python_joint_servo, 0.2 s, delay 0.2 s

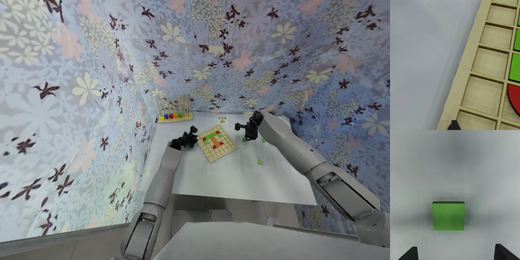R joints -28 -36 40 73 39 -34 77, 597 -296 48, 1 -1 -100, 97 -25 1, 49. L joints 4 6 -12 -75 -12 15 35, 614 50 19, 60 -59 -55, -71 -71 -1, 0. Torso joints -205. Base. Camera 162 61 824, 53 0 -85, -1 -100 0
right.servo_j([-0.484, -0.624, 0.703, 1.282, 0.672, -0.592, 1.341])
right.gripper.move(0.049)
left.servo_j([0.075, 0.103, -0.217, -1.307, -0.218, 0.268, 0.604])
left.gripper.move(0.000)
torso.move(-0.205)
base.move(0.000, 0.000, 0.000)

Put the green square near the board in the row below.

right.servo_j([-0.477, -0.614, 0.703, 1.264, 0.672, -0.589, 1.322])
left.servo_j([0.070, 0.105, -0.219, -1.301, -0.226, 0.285, 0.599])
